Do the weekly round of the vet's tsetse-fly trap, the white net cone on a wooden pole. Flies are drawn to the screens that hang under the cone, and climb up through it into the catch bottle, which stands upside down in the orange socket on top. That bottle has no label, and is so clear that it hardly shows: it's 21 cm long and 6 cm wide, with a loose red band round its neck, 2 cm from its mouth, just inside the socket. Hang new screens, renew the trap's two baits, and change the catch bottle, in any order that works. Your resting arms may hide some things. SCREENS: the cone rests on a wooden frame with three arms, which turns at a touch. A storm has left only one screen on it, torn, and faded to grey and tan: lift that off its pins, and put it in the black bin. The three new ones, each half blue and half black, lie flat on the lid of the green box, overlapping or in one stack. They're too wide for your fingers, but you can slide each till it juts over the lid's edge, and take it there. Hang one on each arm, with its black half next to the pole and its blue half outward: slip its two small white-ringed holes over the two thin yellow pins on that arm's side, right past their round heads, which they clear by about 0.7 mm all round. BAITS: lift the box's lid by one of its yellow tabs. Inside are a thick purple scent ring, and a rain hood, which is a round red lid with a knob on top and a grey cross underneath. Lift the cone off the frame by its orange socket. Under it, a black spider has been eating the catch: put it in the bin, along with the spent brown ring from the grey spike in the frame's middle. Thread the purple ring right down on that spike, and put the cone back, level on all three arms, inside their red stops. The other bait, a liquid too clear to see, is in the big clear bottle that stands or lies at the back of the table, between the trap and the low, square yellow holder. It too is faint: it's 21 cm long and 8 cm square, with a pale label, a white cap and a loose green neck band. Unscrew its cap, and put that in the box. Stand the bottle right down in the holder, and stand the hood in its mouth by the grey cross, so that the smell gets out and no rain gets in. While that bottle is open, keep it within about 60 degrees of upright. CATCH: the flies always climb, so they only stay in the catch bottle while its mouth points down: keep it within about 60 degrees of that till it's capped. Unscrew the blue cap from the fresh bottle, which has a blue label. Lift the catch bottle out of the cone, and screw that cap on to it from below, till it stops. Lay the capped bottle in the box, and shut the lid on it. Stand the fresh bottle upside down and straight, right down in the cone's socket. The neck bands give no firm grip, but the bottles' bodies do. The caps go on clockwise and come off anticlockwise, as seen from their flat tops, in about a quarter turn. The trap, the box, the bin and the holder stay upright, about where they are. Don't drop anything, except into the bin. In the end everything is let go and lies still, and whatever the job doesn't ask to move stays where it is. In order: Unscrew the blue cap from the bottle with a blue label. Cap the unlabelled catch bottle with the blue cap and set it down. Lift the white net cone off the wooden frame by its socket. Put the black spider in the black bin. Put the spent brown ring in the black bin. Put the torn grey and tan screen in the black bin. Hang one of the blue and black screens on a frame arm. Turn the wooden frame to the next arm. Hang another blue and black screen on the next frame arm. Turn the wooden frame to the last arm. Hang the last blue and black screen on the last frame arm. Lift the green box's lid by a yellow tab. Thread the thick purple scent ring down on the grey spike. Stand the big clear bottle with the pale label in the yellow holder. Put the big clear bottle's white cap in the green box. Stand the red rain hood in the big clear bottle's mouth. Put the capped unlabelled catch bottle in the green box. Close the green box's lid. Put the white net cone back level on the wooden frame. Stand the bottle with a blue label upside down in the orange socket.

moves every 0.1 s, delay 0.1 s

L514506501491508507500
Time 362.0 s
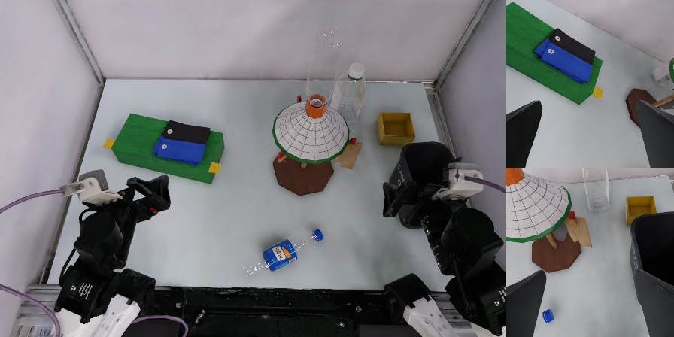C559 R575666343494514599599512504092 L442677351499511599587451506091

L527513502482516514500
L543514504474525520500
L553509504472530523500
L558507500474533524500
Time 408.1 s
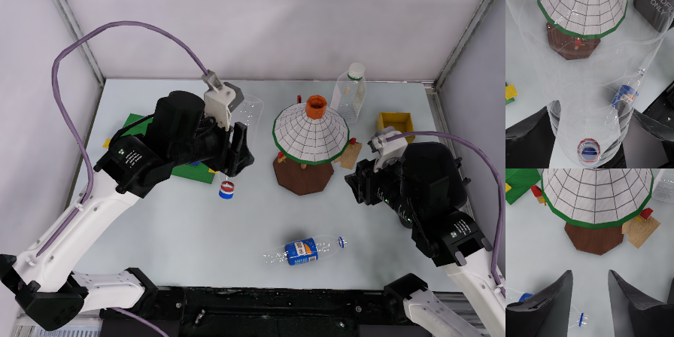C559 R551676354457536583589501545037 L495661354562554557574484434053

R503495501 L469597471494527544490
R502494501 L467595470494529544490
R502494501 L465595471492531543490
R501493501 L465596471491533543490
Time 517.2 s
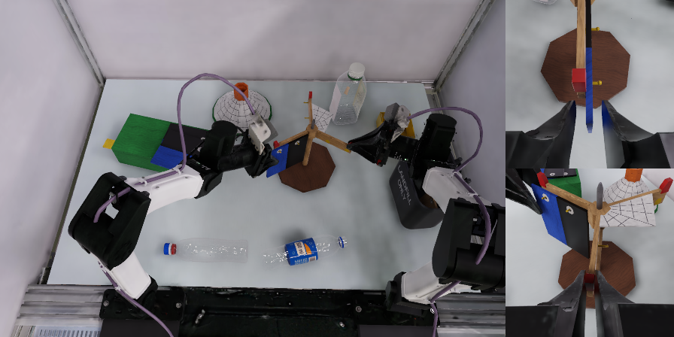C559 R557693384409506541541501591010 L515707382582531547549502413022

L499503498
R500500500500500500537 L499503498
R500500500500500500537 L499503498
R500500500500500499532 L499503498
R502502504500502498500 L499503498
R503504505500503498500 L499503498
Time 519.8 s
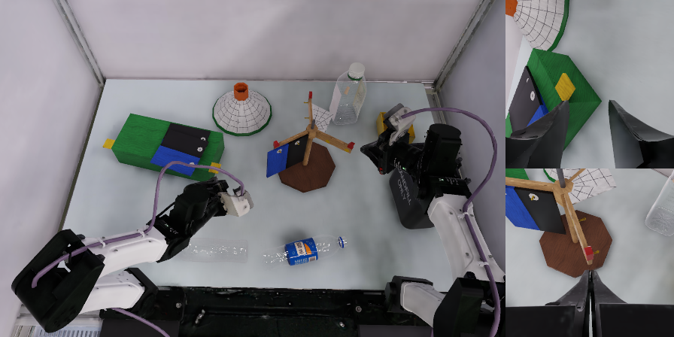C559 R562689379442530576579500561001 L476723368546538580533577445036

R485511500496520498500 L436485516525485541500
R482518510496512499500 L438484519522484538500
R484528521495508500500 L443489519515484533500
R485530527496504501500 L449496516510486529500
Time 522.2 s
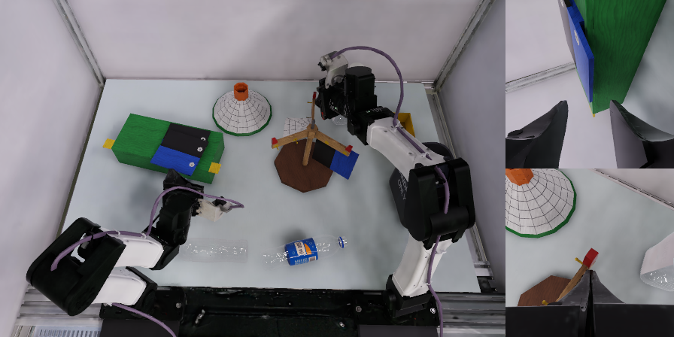C559 R539696423456540580587499548000 L446723375506530595487595471038

R493499505501500503500
R494500504
R494500505
R495498504
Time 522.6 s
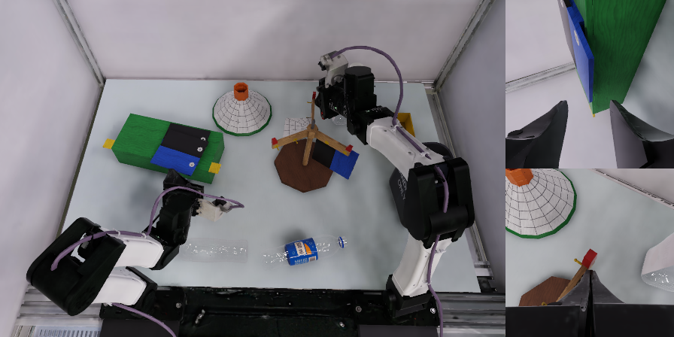C559 R539697424456541580588500548000 L446723375506530595487595471038

R495496503
R497494503503500501500
R498494502
R500496501
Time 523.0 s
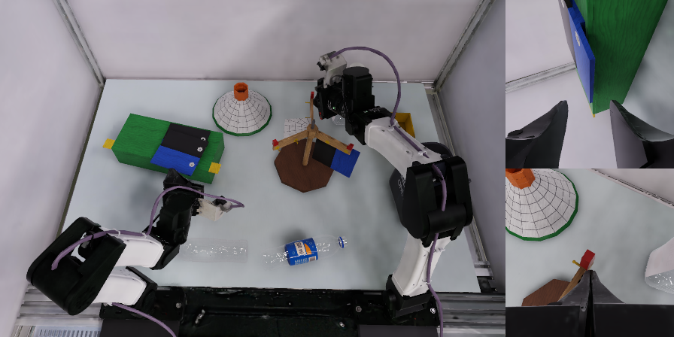C559 R537697424455540580588501548000 L446723376506530595488595471038

R500498500
hold
hold
hold
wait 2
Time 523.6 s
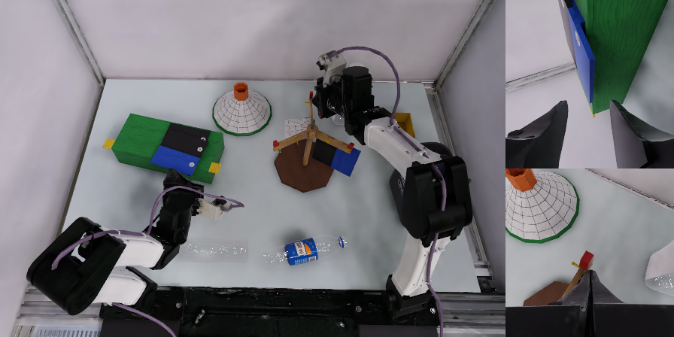C559 R537696425455539581588501548000 L446723376506530595488595471038

hold
R502501499
R502502498
R504497496497500499500
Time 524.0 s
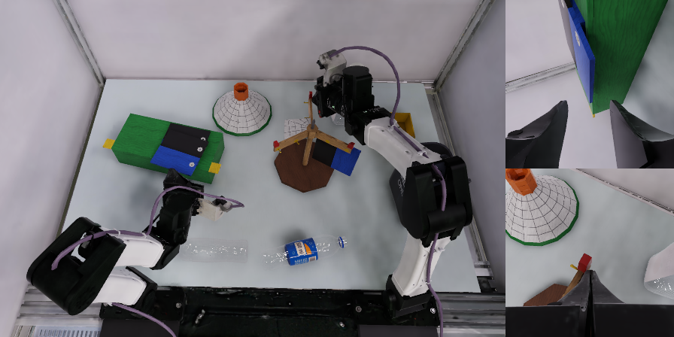C559 R537696425455537581588501548000 L446723376506530595488595471038

R506492493495501498500
R508481493495501498500
R509469494496501498500
R510456498499502499500
R510449499502502500500
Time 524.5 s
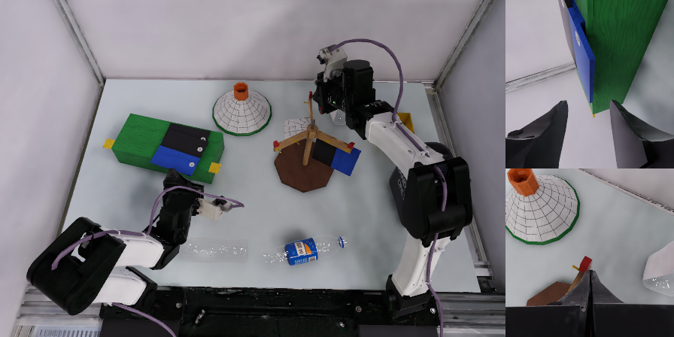C559 R537691425455540580588501548000 L446723376506530595488595471038

R509461497
R510477494
R510493493497501499500
R510499494496501499500
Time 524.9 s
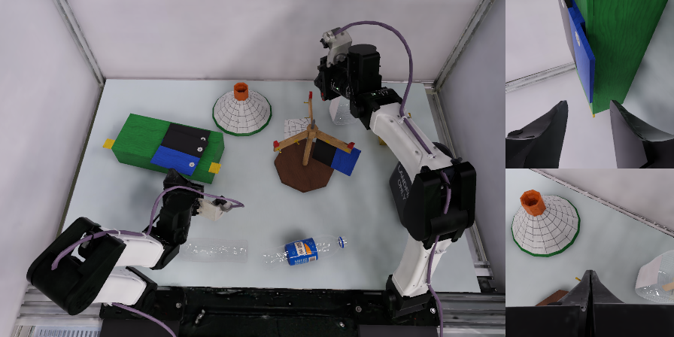C559 R536680426455536582588500548000 L446723376506530595488595471038

R509498495497501499500
R509496497
R507495497
R504494498
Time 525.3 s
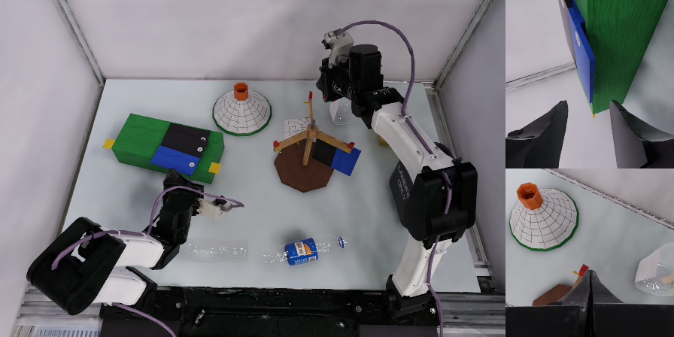C559 R538681425456539581588501547000 L446723376506530595488595471038

R501494498
R500495499
R500497500
hold
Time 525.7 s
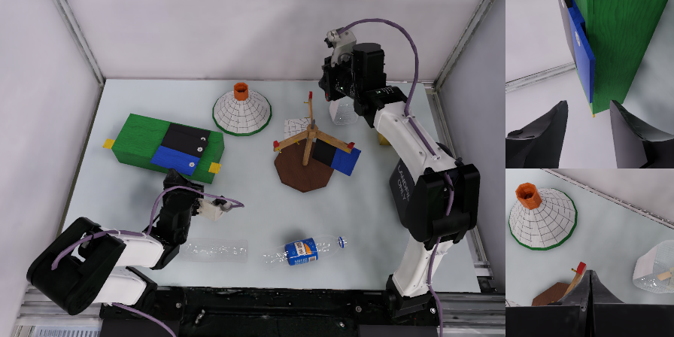C559 R539680425457539581588501547000 L446723376506530595488595471038

hold
hold
R505500489501493502514 L502499511505498499500
R510499477502485504509 L505499522510496497500
R522498457502481506516 L505503528510496498500
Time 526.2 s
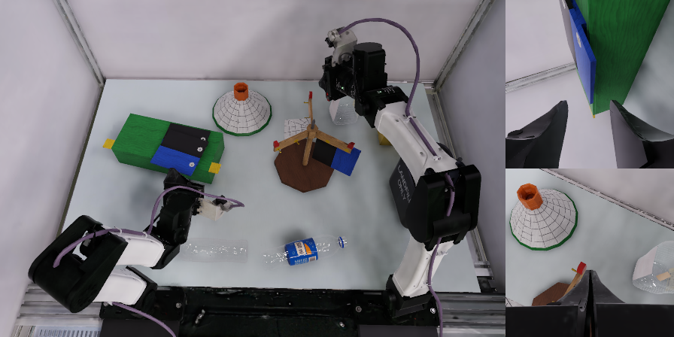C559 R540679424455538581588502548006 L447724377506529595488595472038

R530497444503480508507 L502501528509496499500
R526495433505479509517 L497488525510496498500
R520494429507477510511 L495485524509496498500
R511497427512473509520 L495492514505498500500
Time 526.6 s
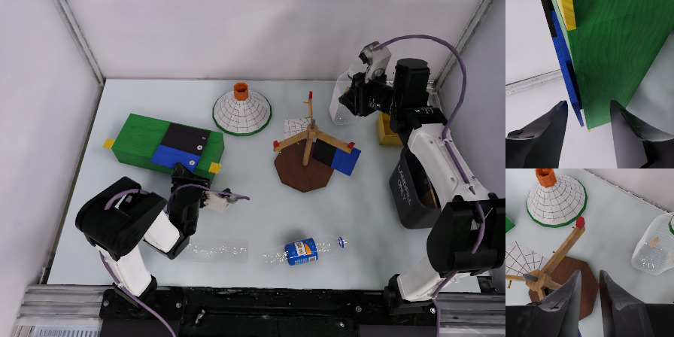C559 R553676407443533575581506559023 L449728385503526597490596474038

R507501427516470509513 L496497506
R512523437517470508521 L497498501
R518540447516471508513 L498497500
R519552466510476508509 L498498500
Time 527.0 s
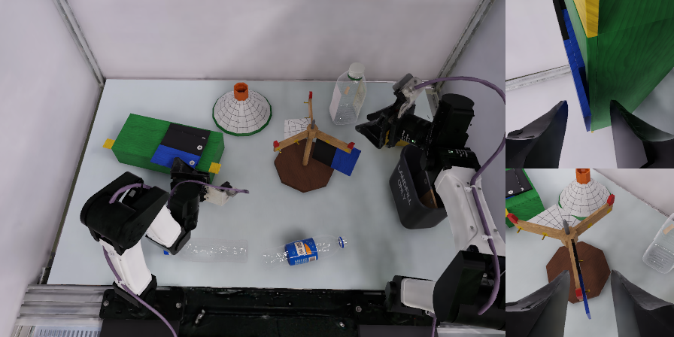C559 R562675385427517567568501574047 L448727388502523597491597477038

R516556479505481508500 L498499499
R503538488503485506500
R495525491502488505500
R492514492501491503500
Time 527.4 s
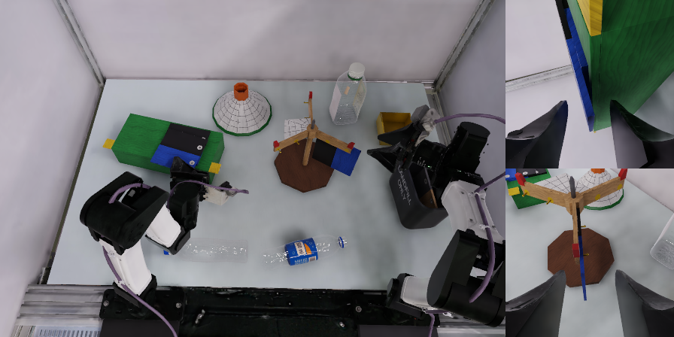C559 R569687380419509558559499581051 L448727388502523597490597478038

R493512493499494503500
R494516493496495503500 L499501498
R494517494495496504500 L499501498
R495517495495497503500 L499501498
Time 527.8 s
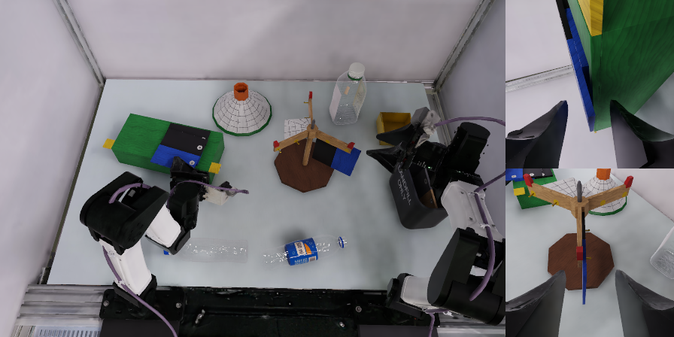C559 R568686379417506555555495583051 L448726388502522597489597478038

R497514496495498503500 L499501498
R498506498497499502500
hold
hold
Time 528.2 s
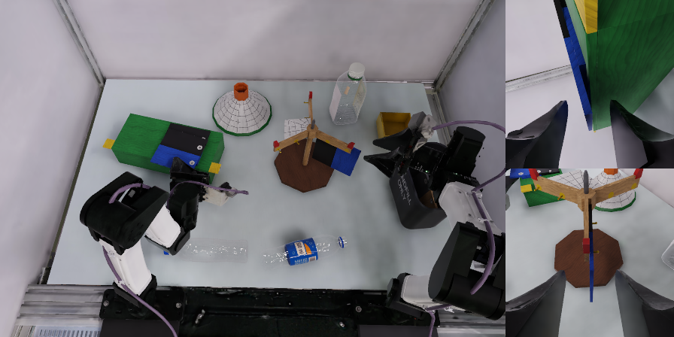C559 R568690378415506553553499585051 L448727388502523597489597477038

hold
L500493500502500499494
L500487500504500498494
L500484500506500498487
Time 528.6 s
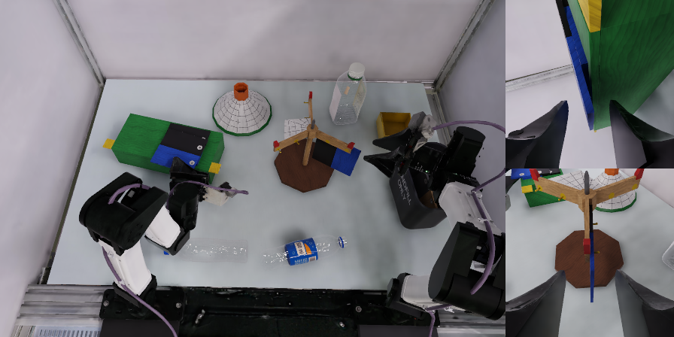C559 R568690378415506553553500585051 L448726388502522598490597478036

L500483500506500498491
L500489500504500499494
L501492501503500499500
L501495501
